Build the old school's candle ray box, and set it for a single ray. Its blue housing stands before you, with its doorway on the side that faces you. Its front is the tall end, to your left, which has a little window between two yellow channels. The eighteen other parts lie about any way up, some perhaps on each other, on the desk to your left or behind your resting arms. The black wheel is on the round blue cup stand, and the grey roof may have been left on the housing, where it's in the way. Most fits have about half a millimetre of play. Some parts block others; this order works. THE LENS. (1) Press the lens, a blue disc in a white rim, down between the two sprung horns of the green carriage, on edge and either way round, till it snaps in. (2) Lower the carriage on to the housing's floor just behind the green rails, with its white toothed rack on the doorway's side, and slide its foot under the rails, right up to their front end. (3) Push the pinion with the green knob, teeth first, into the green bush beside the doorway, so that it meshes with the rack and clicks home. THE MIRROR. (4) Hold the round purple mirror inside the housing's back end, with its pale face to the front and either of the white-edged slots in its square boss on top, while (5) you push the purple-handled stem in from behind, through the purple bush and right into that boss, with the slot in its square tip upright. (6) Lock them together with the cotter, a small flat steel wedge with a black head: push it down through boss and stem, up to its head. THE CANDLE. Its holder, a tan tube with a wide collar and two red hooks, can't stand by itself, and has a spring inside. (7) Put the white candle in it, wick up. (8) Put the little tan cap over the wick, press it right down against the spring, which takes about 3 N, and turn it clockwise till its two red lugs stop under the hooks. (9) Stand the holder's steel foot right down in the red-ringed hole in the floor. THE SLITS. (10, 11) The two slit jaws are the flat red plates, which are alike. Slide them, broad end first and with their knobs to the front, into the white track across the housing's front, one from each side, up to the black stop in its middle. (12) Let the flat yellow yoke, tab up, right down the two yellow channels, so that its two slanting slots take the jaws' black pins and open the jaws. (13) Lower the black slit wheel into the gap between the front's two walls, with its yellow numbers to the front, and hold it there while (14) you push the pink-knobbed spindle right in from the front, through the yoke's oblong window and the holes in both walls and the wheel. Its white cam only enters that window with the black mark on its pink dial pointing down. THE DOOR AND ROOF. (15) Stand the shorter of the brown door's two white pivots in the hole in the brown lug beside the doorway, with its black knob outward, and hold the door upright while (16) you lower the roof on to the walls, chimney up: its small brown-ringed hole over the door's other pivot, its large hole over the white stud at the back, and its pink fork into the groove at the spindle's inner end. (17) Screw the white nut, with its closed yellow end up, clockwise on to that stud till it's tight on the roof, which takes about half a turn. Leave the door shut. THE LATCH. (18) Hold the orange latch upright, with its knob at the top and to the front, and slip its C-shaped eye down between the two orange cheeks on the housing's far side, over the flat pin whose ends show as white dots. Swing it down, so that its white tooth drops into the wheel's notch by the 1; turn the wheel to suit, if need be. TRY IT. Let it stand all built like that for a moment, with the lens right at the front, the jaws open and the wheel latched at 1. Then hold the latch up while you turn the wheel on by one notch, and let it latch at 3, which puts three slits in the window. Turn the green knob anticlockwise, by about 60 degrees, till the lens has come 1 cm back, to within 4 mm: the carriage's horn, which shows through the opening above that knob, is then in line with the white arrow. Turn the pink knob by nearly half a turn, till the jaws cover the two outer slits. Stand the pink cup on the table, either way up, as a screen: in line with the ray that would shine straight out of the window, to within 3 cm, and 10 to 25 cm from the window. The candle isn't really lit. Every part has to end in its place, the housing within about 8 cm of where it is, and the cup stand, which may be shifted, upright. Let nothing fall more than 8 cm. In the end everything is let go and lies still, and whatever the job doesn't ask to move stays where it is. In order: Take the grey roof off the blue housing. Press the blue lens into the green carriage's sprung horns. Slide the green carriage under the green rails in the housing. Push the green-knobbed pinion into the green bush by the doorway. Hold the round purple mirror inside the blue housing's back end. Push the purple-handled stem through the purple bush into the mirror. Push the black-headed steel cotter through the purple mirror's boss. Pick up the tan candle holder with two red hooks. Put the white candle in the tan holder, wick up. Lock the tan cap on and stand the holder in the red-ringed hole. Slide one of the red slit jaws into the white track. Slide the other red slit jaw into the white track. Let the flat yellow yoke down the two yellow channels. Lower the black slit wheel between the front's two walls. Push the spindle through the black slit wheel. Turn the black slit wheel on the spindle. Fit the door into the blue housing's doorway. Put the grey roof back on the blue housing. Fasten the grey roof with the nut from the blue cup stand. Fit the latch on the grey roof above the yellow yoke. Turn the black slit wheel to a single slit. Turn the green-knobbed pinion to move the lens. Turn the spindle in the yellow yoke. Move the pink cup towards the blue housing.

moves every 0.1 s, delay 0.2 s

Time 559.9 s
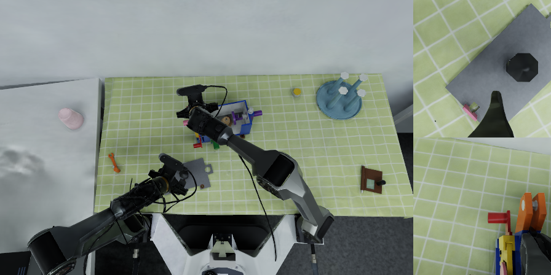C571 R478714355487580559598501520005 L460730291519593533587500451053

R503491487501501500500
R504491485501501500500
R504491484
R504492483501501499500
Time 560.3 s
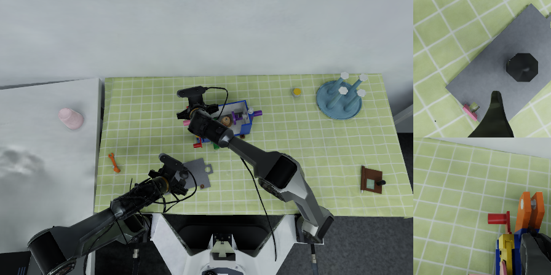C571 R478713354486578561598501521005 L460730291519593533587500451053

R504494483
R503496486
R503497488
R503498488
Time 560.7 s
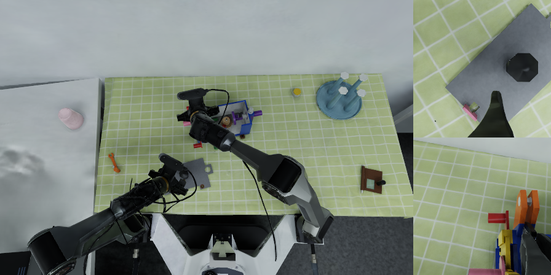C571 R478711352485575564598501521005 L460730291519593533587500451053

R503498488
R503498489
R503499489498502499500
R503499490
R502500492
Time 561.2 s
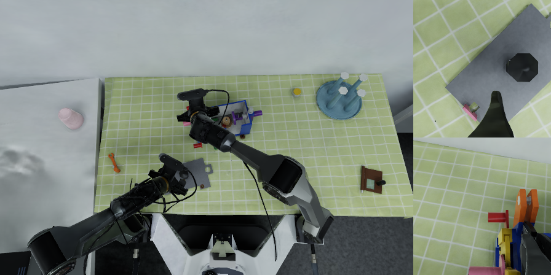C571 R479710352485575564598501521005 L460730291519593533587500451053

R502503496
R501504498
R501504499
R501504499
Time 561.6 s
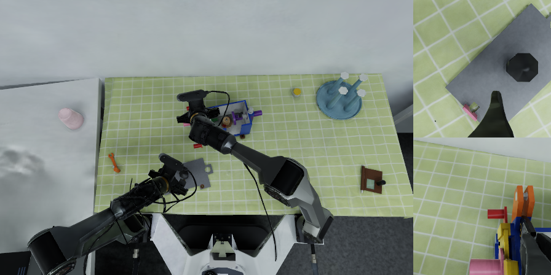C571 R479709350486576564598501520005 L460730291519593533587500451053

R501504499
R500504499
R500503499
R501503500
R500503500
R500503500
R501503500
R500503500
R500502500
R500502500
R500502500
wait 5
R501501496501500500500
R502500492
R503500488503500500500
R503500486503499500500
R503500486504499501500
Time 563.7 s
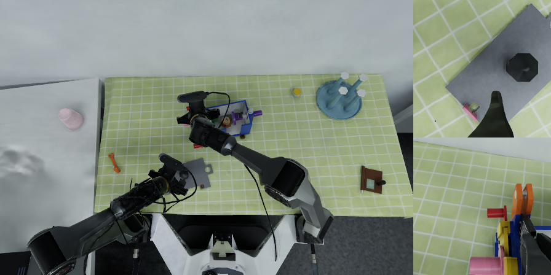C571 R479709349486575565598501520005 L460730291518593533587500451053

R503501487504500501500
R503501488503500501500
R503501489503500501500
R503502490503500501500
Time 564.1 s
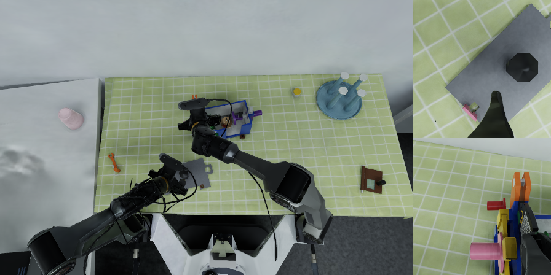C571 R480709344486572568598500520005 L460730291518593533587500451053

R502502490504500501500
R502502492504500501500
R502502492504499502500
R502503492503499502500
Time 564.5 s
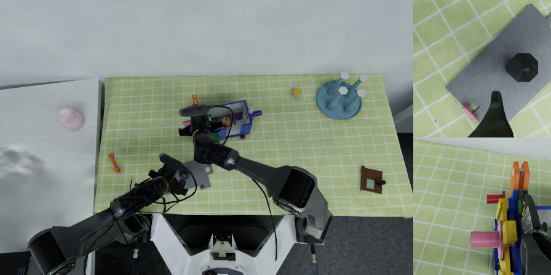C571 R481710340486570570598500520005 L460730291518593533587500451053

R502503492503499502500
R502503493503500501500
R502503494503500501500
R501503494504499502500
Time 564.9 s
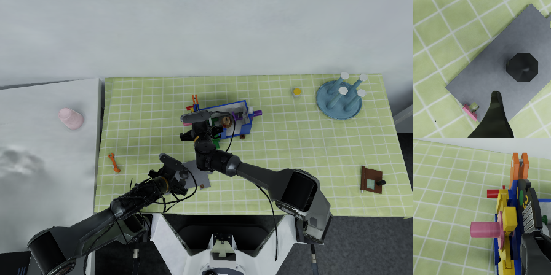C571 R481711337485567572598500520005 L460730291518593533587500451053

R501504494503499502500
R500505494503499502500
R500504495503499502500
R500501497502499502500
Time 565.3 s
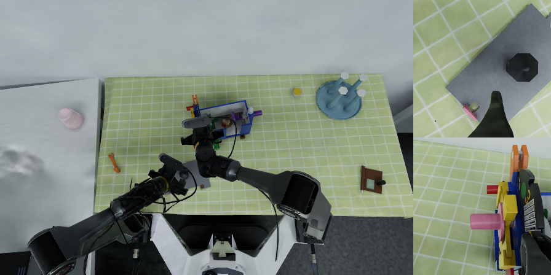C571 R482713335485565575598500520005 L460730291518593533587500451053

R500503496502499501500
R500504496
R500503497
R499503497
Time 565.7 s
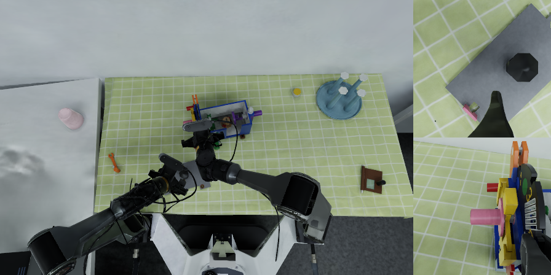C571 R482714334485563576598500520005 L460730291518593533587500451053

R499500499
hold
hold
R500501499
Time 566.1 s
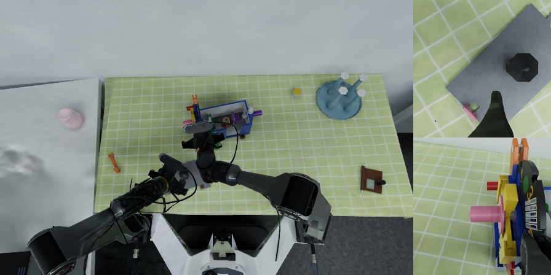C571 R482715333485562577598500520005 L460730291518593533587500451053

R501502499499500500500
R500502499499500500514
R500502499499500500507
hold
R500498501
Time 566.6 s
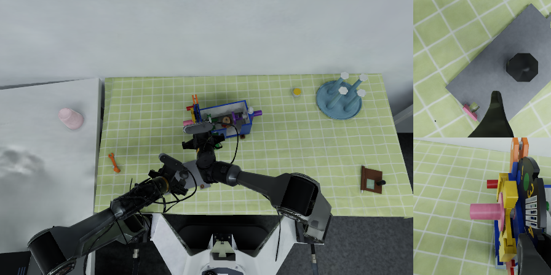C571 R482716332485563576598500520013 L460730291518593533587500451053

R500498502
R500498502
R500498502
R501495498
R501492494
R503487487
R505482480
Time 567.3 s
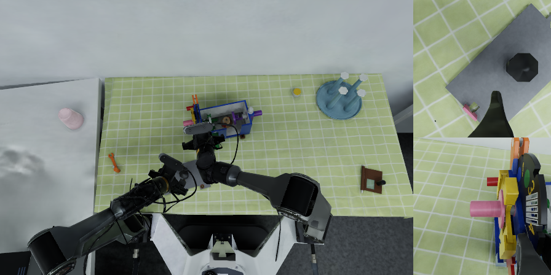C571 R482716332485563576598500520013 L460730291518593533587500451053

R506485485
R505490492
R504495498
R504497500
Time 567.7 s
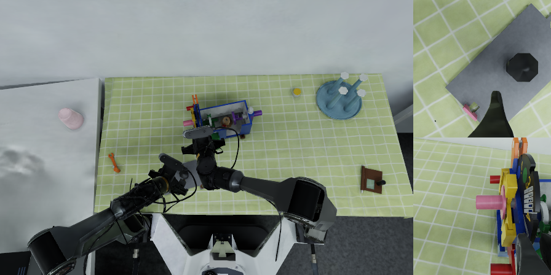C571 R482712327483563576598501521013 L460730291518593533587500451053

R504497500
R503497500
R502498500
R501498500
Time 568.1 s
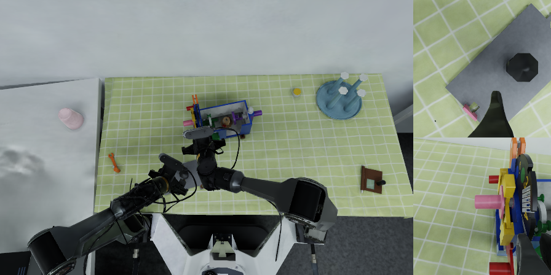C571 R483712327484563576598501520013 L460730291518593533587500451053

hold
hold
hold
hold
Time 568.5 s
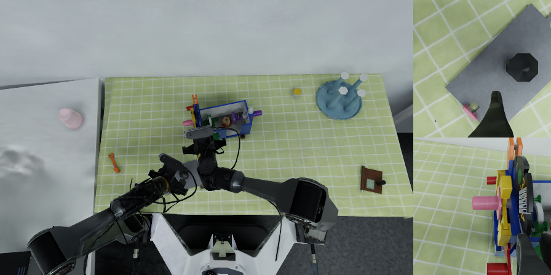C571 R483711327484563576598500520013 L460730291518593533587500451053

R514502504498499498500
R528505507496499495500
R538507509495498494500
R542508510494498494500
R540508508494498495500
R540507506494498496500
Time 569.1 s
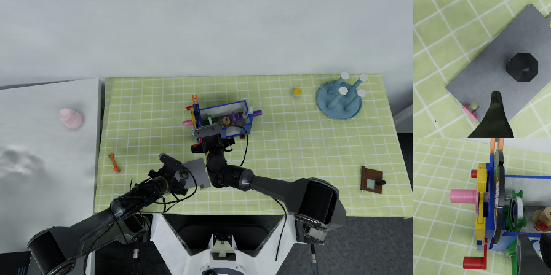C571 R493712328488567573598495521013 L460730291518593533587500451053

R540507505494499497500
R541508504494499498500
R541508503494500499500
R541509501494501500500
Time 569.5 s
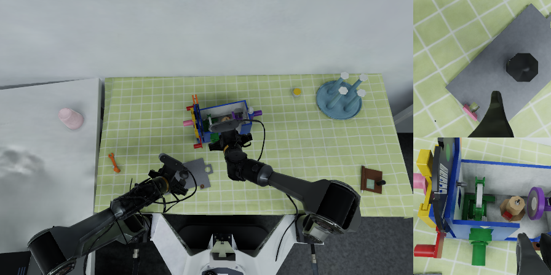C571 R508714329491572569597491522013 L460730291518593533587500451053

R540508500494502501500
R526506500496502501500
R526505499497503503500
R530506498497504504500
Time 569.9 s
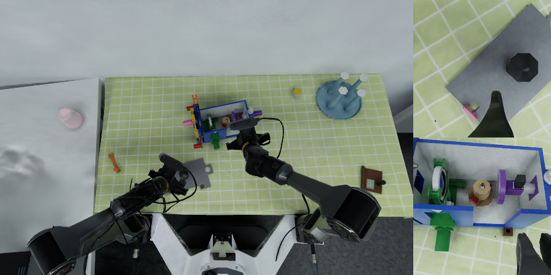C571 R522717329494577564597491520013 L460730291518593533587500451053

R538507497496506505500
R525505499497504504500
R525505498497506505500
R527505497497507506500
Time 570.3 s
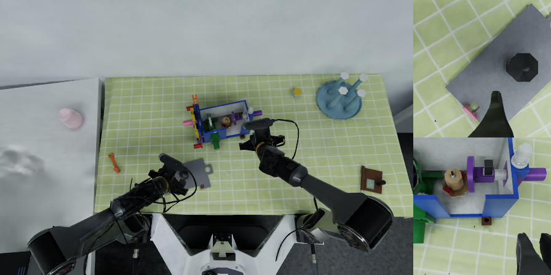C571 R533719327496579561599494515013 L460730291518593533587500451053

R530506496497509506500
R525505496498508506500
R520503497499507506504
R516502499499507506500
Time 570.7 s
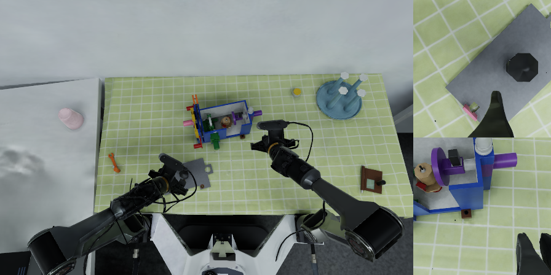C571 R543720325497582558600499507013 L460730291518593533587500451053

R513502499500506505500
R511502500500505505500
R509501500500504504500
R507501501500504504500
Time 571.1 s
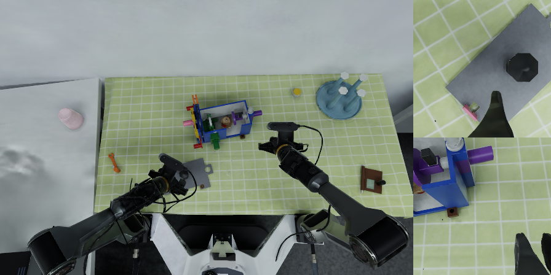C571 R549721324498582557600503499016 L460730291518593533587500451053

R507501501500504504500
R507501501500504504500
R506500501501504504500
R503500502501502503500
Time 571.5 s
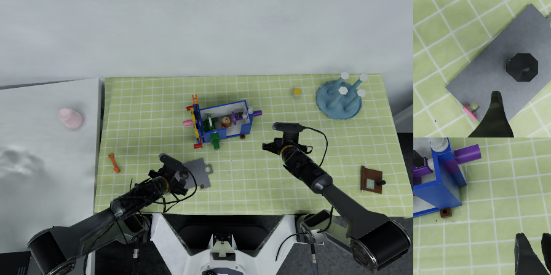C571 R552722323499583556600505494016 L460730291518593533587500451053

R500499503
R499499503
R499499503
R499499503
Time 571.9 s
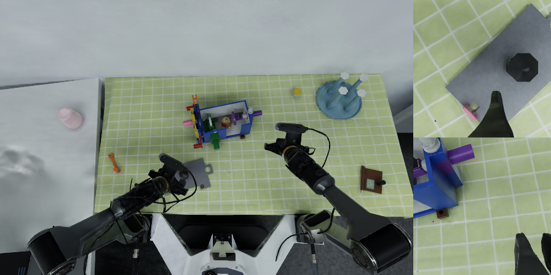C571 R554722322499583555599507492016 L460730291518593533587500451053

R499499503
hold
hold
hold
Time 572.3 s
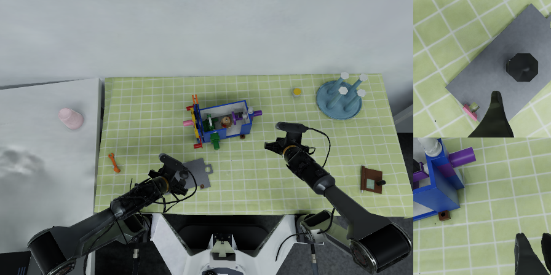C571 R554722323498583556599508492016 L460730291518593533587500451053

hold
R512502496499507504500
R525504493498514507500
R531505491498519510500
R530504491499521511500
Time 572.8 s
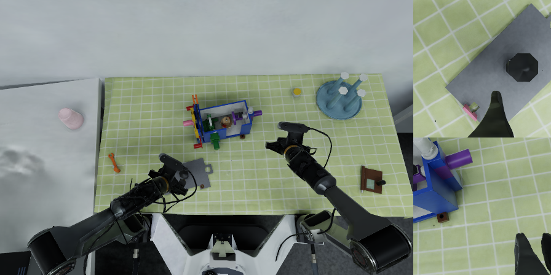C571 R556722323498583556599510488016 L460730291518593533587500451053

R527503492499521511505
R525502492500521512505
R523501492500522512500
R521501493500522512500
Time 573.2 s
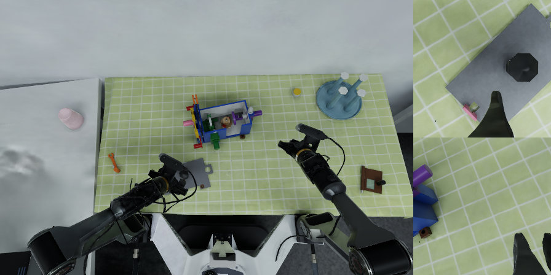C571 R566724319502584555591521465019 L460730291518593533587500451053

R520501493500522512500
R520501493500522513500
R519501493500522513505
R517500494500522512505
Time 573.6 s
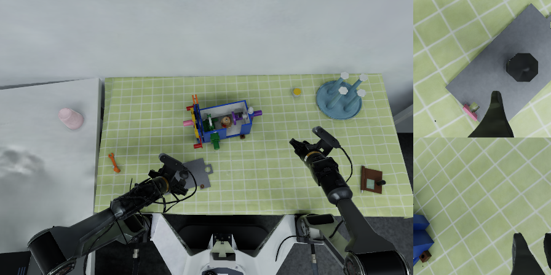C571 R574724317505584554576532444020 L460730291518593533587500451053

R516500494500522512500
R516500493500522512500
R515500493500522512500
R514501493500522513500
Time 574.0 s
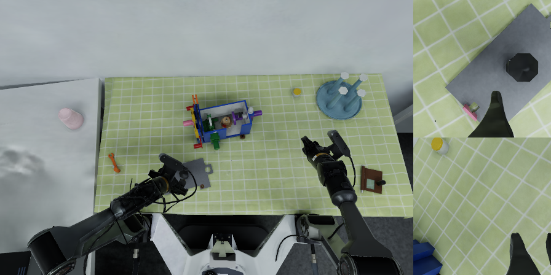C571 R580724315507584554555542428024 L460730291518593533587500451053

R514500493500522513505
R513500493500522513505
R512499493501521513500
R512499494501521513500
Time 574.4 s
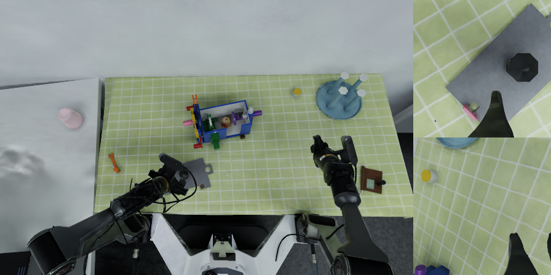C571 R585723314509584554530549418027 L460730291518593533587500451053

R512498495501521513500
R511498495501522513500
R511497496501522513505
R512496497502522513505
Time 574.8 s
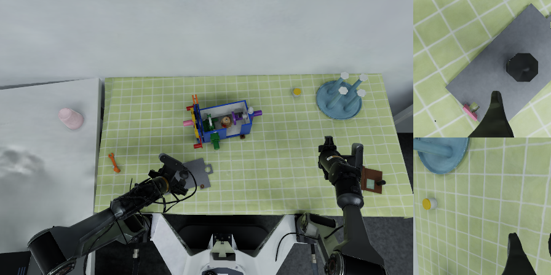C571 R590723312511584553503553415028 L460730291518593533587500451053

R513495497503521513500
R513494498503521513500
R513494498503521513500
R513494498503521513500
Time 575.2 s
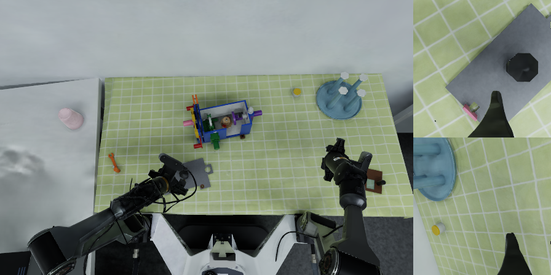C571 R594723310512584552475553419033 L460730291518593533587500451053

R513495498503521513505
R513496498503521513505
R514497498503522513500
R515497498502522514500
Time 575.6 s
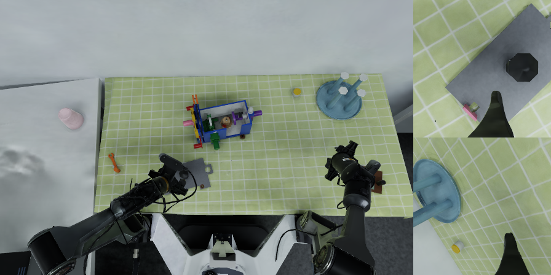C571 R599722309514584553449552431036 L460730291518593533587500451053

R516498497502521514500
R516498497503521514500
R517499496503521514500
R518499496503521514500
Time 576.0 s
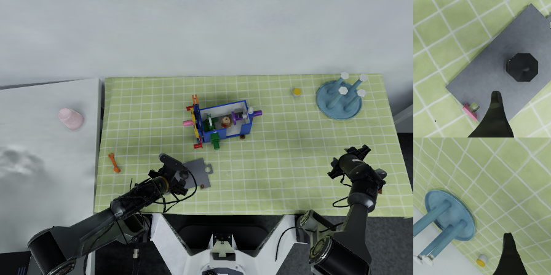C571 R605721307516584552428546448037 L460730291518593533587500451053

R520499496503521514500
R521500495503521514500
R523500494503521514500
R524501493503520514500
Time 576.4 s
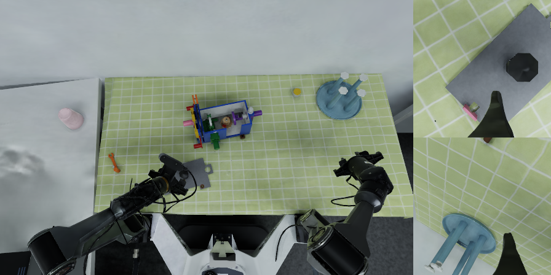C571 R611721305518584551412537470037 L460730291518593533587500451053

R527503491503520514500
R530505489504520514500
R533507487503519513500
R534509485503516513500
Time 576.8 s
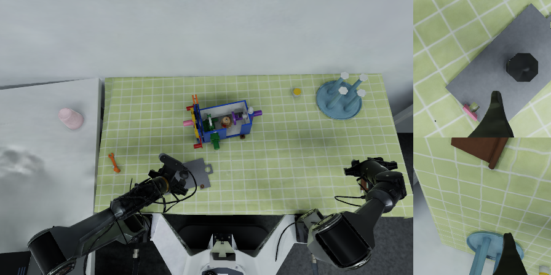C571 R621722301519585550403525494037 L460730291518593533587500451053

R528508487503512510500
R527511485502509509500
R527514483502507509500
R527515482502506508500
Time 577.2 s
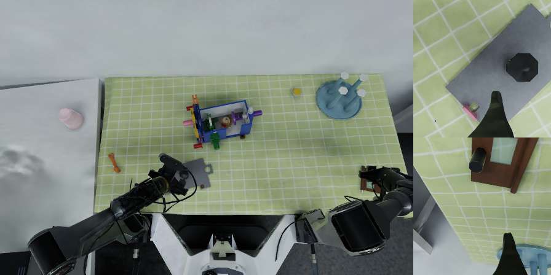C571 R632725295519585549402514514037 L460730291518593533587500451053

R519510488502504506500
R514509490501502505500
R511509491501500504500
R510510491501499504500
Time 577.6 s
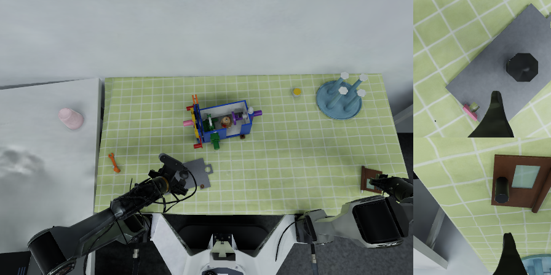C571 R640730289517586548403507522037 L460730291518593533587500451053

R508509493502499504500
R507507495502499503500
R505505497502499503500
R505504497
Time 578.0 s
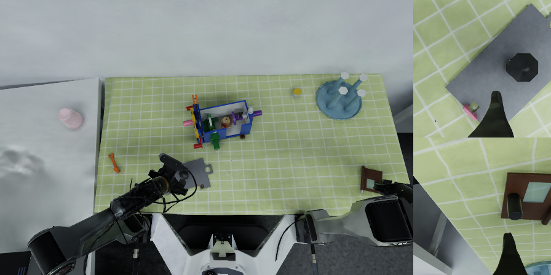C571 R644734285515586548403504523037 L460730291518593533587500451053

R504503498
R504503498
R504503498501500503500
R502502500501500503500
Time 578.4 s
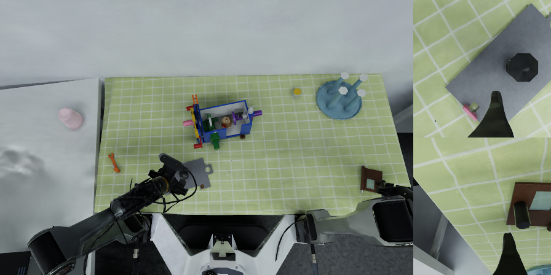C571 R646735282515586548403503523037 L460730291518593533587500451053

hold
R499500502
R499500502
R499500502
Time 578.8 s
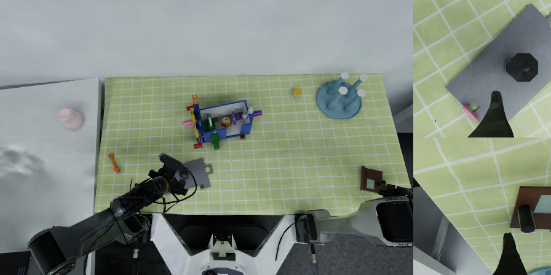C571 R647736282514586548403503524037 L460730291518593533587500451053

R499500502
hold
hold
hold
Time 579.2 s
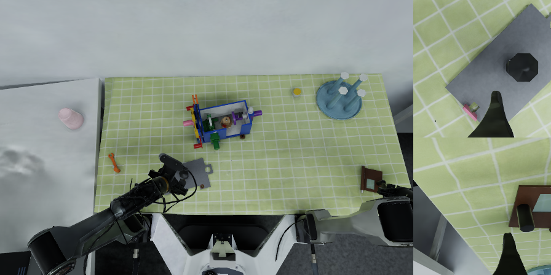C571 R647736282513586549403501523037 L460730291518593533587500451053

hold
R500508505
R499515510500499501500
R500514509
R500515510
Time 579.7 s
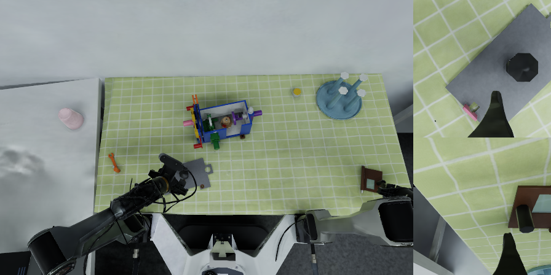C571 R646737283511586549403500523037 L460730291518593533587500451053

R499515510500499500500
R498515510
R497513507
R497511506
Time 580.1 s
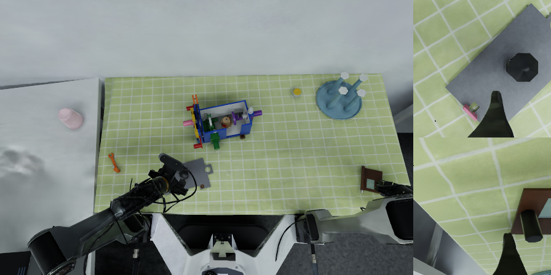C571 R647741286511586550403499523037 L460730291518593533587500451053

R498510505
R498510505
R497509504
R497509504
